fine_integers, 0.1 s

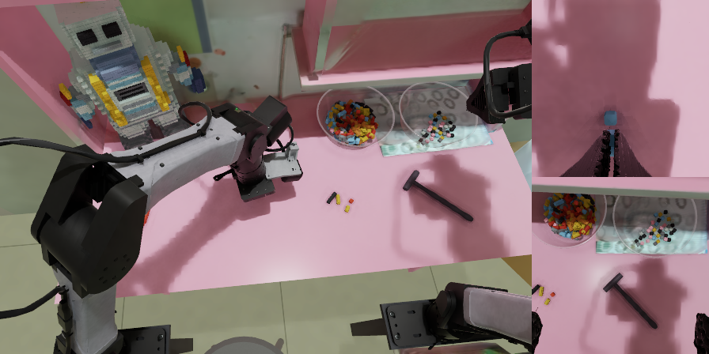R 281 -350 308, 48 1 -88, 2 -100 0, 94. L 291 17 32, 0 -11 -99, -98 -19 2, 6. Camera 2 24 704, 43 -4 -90, -9 -100 0
28062,-35025,30771,-30360,-320,-7759,9399,29137,1665,3240,23621,-19414,1130,562

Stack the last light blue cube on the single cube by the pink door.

28058,-35015,30780,-30354,-319,-7764,9400,29340,1381,2463,23661,-19291,1496,174
